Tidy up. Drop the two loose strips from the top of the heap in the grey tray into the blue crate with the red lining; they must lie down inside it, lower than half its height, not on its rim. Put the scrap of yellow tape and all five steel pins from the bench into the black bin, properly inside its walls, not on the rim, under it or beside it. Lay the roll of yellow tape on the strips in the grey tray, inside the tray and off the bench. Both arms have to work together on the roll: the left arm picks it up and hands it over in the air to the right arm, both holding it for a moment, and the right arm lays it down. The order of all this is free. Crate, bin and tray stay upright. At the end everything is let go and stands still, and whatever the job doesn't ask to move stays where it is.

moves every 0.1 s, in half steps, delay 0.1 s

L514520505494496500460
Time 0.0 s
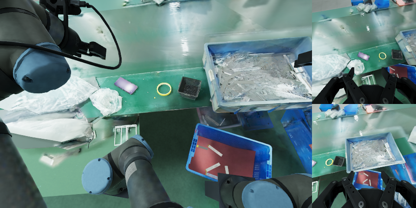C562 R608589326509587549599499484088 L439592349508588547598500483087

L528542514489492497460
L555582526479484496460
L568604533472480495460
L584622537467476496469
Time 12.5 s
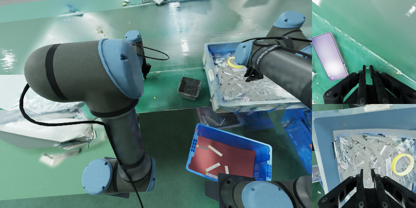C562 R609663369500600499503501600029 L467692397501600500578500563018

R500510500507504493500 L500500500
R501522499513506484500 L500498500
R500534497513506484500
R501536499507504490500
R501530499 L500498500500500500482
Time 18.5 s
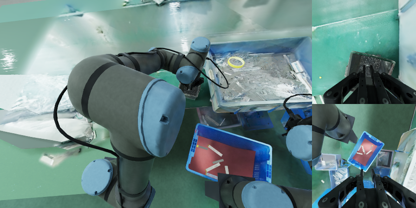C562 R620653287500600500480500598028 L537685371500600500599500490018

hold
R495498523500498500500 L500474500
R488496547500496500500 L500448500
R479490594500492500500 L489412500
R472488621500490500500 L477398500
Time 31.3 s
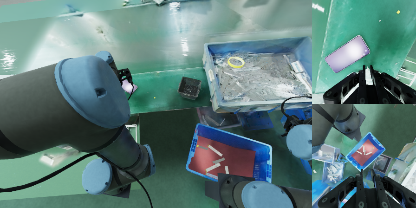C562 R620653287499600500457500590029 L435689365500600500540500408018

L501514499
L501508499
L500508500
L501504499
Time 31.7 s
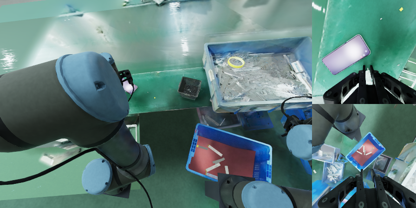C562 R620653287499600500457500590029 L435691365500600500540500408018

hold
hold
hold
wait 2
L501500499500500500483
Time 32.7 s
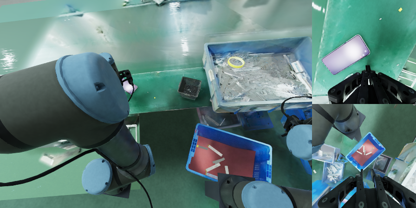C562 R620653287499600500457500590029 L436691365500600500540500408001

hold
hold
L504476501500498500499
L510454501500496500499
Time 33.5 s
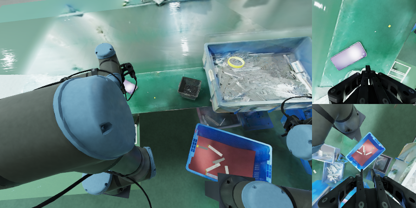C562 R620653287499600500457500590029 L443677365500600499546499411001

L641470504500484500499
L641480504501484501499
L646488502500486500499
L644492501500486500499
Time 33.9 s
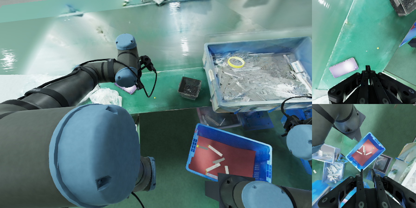C562 R620653287499600500457500590029 L467671365500600500554500416001

L646492502500486500499
L646492502500486500499
L646490502500486500499
L644490504500486500499
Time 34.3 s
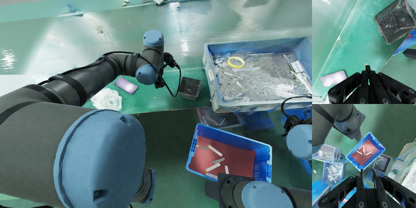C562 R620653287499600500457500590029 L493669365500600500562500421001

L646496502500486500499
L646500502500486500499
L640512502500486500499
L634520503499486501499
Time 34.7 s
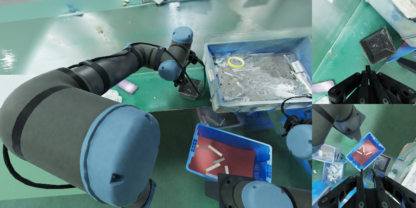C562 R620653287499600500457500590029 L520668366500600500568500427001

L602524502499488501499
L575518500500492500499
L533510501
L516504501
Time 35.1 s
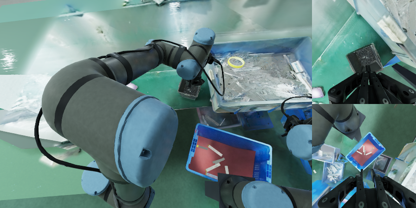C562 R620653287499600500457500590029 L537671366500600500573500432001

hold
hold
L499532501
L499560501
L499574499
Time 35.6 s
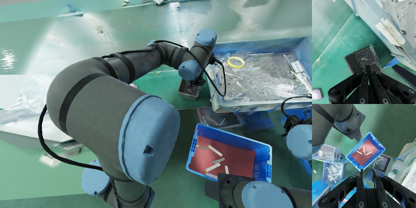C562 R620653287499600500457500590029 L538674367500600500573500432001

L499560499
L499538499499500501517
L499522499499500501517
L499508499500500500516
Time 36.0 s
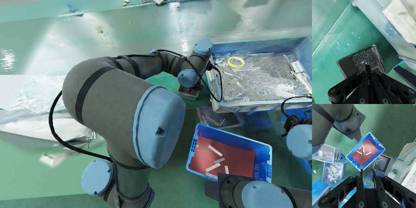C562 R620653287500600500457500590029 L538684366500600500573500432007

L500502500500500500505
hold
hold
hold
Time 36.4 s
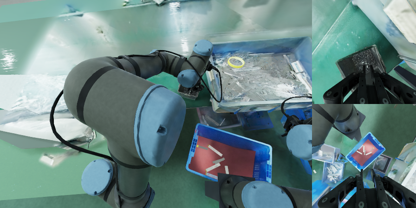C562 R620653287499600500457500590029 L538684366500600500573500432018

hold
L500476500
L500452500
L490416499
L482400496
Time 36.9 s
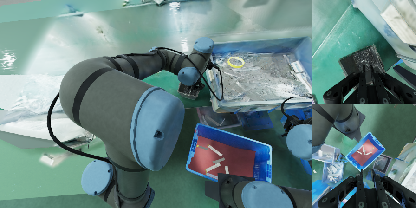C562 R620653287499600500457500590029 L538680366499600499573500432018

L442422485501498499500
L412454478501496499500
L375490468500494500500
L367500465500494500500
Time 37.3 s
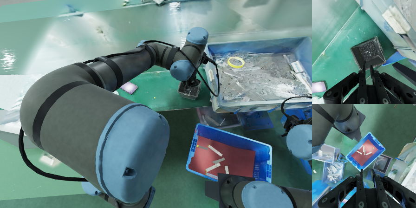C562 R620653287499600500457500590029 L526668363500600500574500433018

L357508461500492500500
L358510462501492499500
L357508461500494500500
L357510461500494500500
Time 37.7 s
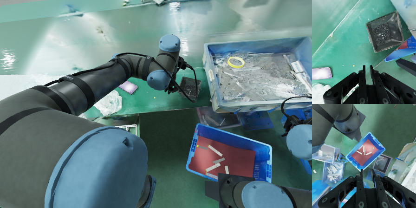C562 R620653287499600500457500590029 L501670356500600500577500436018

L357508461
L358510462501494499500
L358516462501494499500
L360524464500492500500
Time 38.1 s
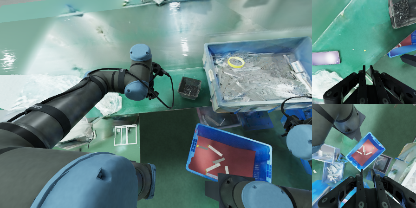C562 R620653287500600500457500590029 L476672349500600499579500439018

L371546466500492500500
L382562469501494501500
L418562476
L443550484500496500500
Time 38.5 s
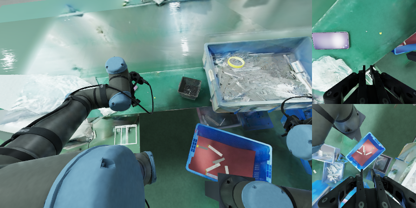C562 R620653287499600500457500590029 L453680343500600500582500442018

L476526493
L489512497
hold
hold
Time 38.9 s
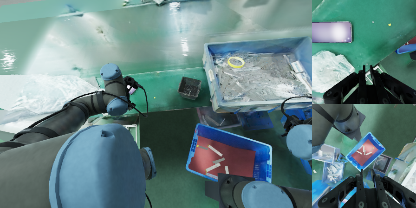C562 R620653287499600500457500590029 L448685342500600500583500444018

L501516501500504500500
L501530501500506500500
L503536500
L501528499
L500518500
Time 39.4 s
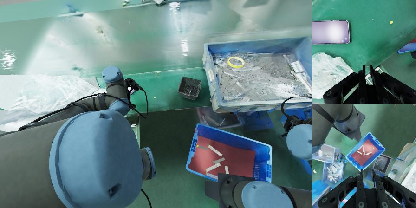C562 R620653287499600500457500590029 L448689342500600500581500441018

L500512500
L500508500
L500506500
L500504500
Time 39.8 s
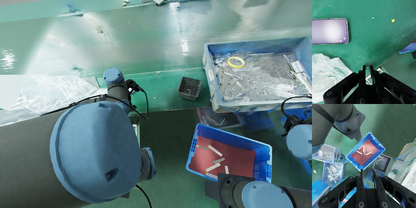C562 R620653287500600500457500590029 L448691342500600500581500441018

hold
hold
hold
L500500500500500500482
L499500499500502500482
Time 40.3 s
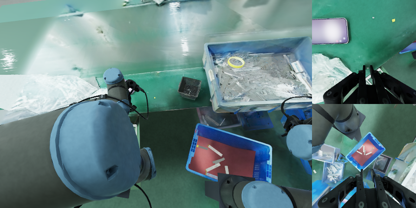C562 R620653287499600500457500590029 L448692342500600500581500441017

L499500499500502500483
L500500500500500500495
L500500500500498500495
L500500500500500500495
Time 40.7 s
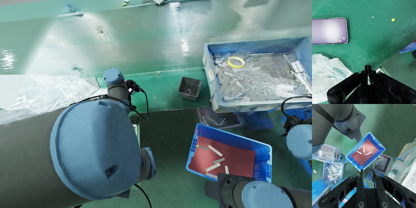C562 R620653287499600500457500590029 L448692342500600500581500441005

L504476501
L510454504
L536416512
L558398518
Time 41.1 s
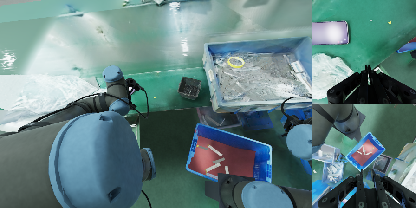C562 R620653287499600500457500590029 L449687342500600499581499441005

L597410530
L618438534501502501495
L638470539
L639480538
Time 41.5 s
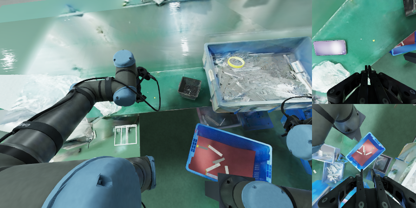C562 R620653287499600500457500590029 L467673347500600500580500440005

L642488541
L642488538500502500495
L643488539
L642488538
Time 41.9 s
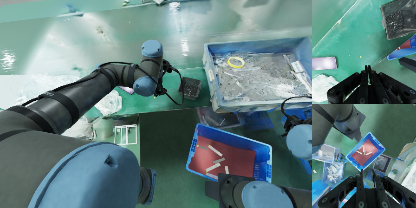C562 R620653287500600500457500590029 L492670354499600500580500440005

L642494541
L642498541499502499495
L638510539
L632518537
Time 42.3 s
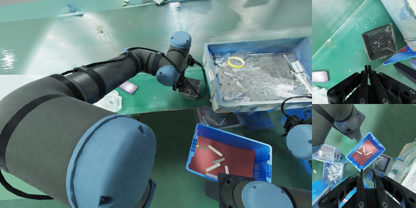C562 R620653287499600500457500590029 L517669362500600500579500439005

L601522526
L574518519
L534510508
L516504504
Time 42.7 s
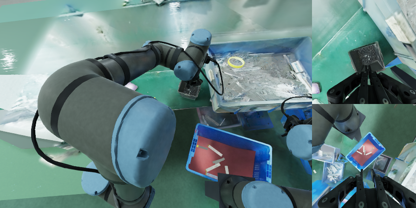C562 R620653287499600500457500590029 L534672366500600500579500439005

hold
hold
L500528500
L500558500
L500572500
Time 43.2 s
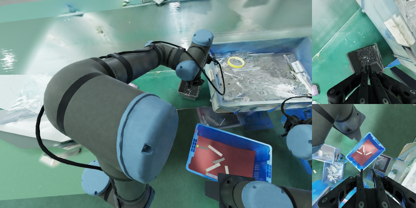C562 R620653287499600500457500590029 L535675366500600500579500439005

L499562499
L500538500500502500514
L500522500500502500513
L500506500500502500513
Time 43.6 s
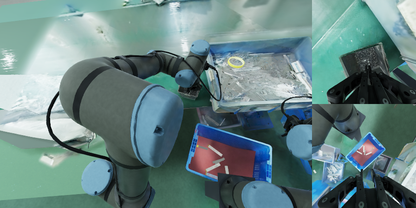C562 R620653287499600500457500590029 L535684366500600500579500438010

hold
hold
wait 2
L499478501
L499456501
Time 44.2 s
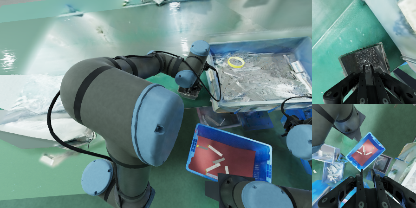C562 R620653287499600500457500590029 L535685366500600499578500438018

L492420503
L483402503
L446418506
L418450510
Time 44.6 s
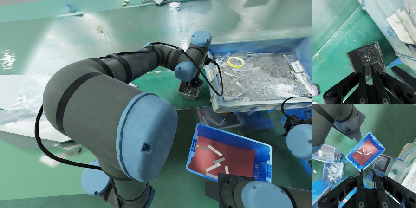C562 R620653287499600500457500590029 L533672366500600499578499438018

L380488511
L367500513501502501500
L356508513
L356508513501504501500
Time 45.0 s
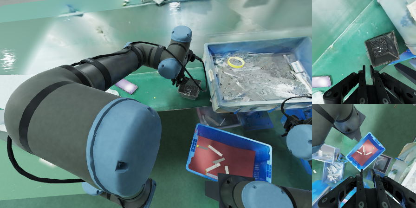C562 R620653287499600500457500590029 L513669368500600499578500437018

L357520512
L362532513
L377556511501502499500
L391572511
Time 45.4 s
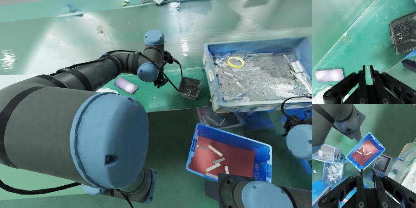C562 R620653287499600500457500590029 L487674370499600500577500436018

L427568507
L452556503
L480528500
L492514500
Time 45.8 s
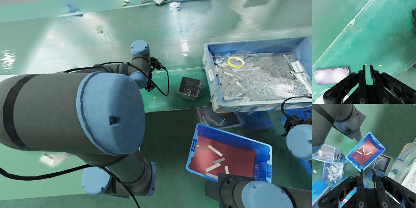C562 R620653287499600500457500590029 L475685371500600500576500436018

hold
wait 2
L499512501499504501500
L499524501
L499530501
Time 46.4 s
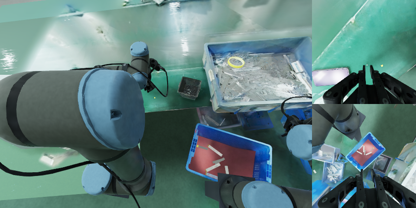C562 R620653287500600500457500590029 L474687371500600500576500435018

L500524500
L500518500
L500512500
L500508500
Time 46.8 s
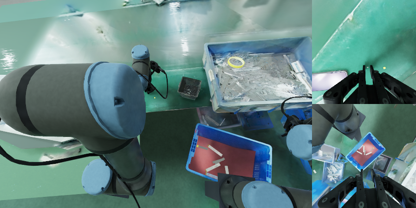C562 R620653287500600500457500590029 L474691372500600500575500434018

L501506499
L500504500
hold
hold
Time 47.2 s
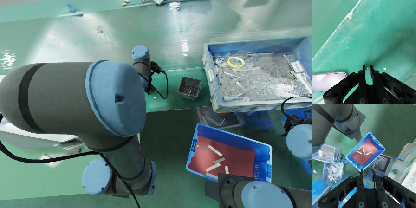C562 R620653287500600500457500590029 L474692371500600500575500434018

hold
L500500500500502500482
L500500500500502500482
L500500500500502500483
hold
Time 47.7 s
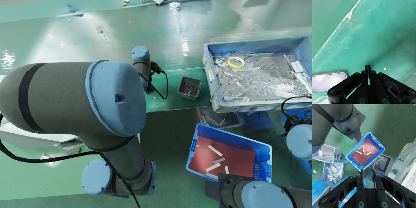C562 R620653287500600500457500590029 L474692371500600500575500434003

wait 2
L501476499500498500497
L504452499
L523410500501494499497
L541390501501492499497
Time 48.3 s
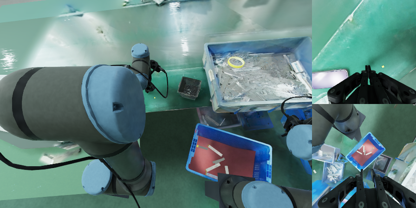C562 R620653287500600500457500590029 L474687371500600499576500434003

L582398499501490499497
L610424496500490500497
L637458494500492500497
L643474494500492500497
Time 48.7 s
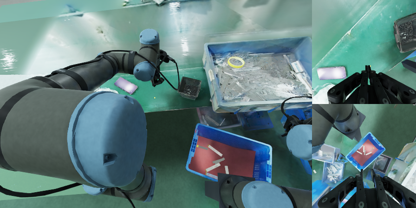C562 R620653287500600500457500590029 L489671371500600500579500439003

L647492492500492500497
L647496492500490500497
L643510491500490500497
L637516494500492500497
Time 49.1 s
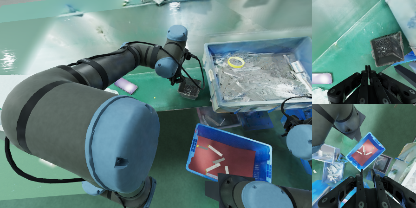C562 R620653287500600500457500590029 L515669369500600500583500443003

L605520493
L578514498500496500497
L535508498
L517502500
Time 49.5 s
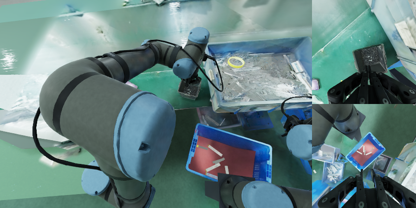C562 R620653287500600500457500590029 L533672368499600500584500446003

hold
hold
L501528499
L503558500
L503572500
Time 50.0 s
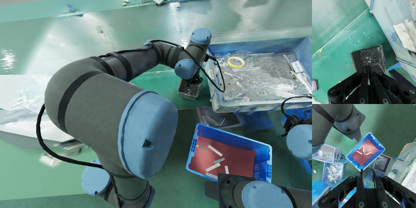C562 R620653287500600500457500590029 L534675368500600500585500447003

L501560499
L500536497500500500515
L501522499500500500515
L500506500500500500515
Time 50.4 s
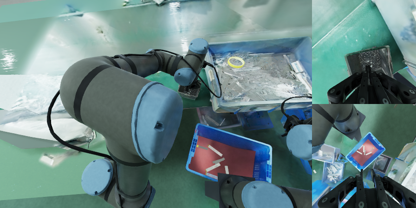C562 R620653287500600500457500590029 L534684368500600500585500447009

hold
hold
hold
L500476500
L500452500
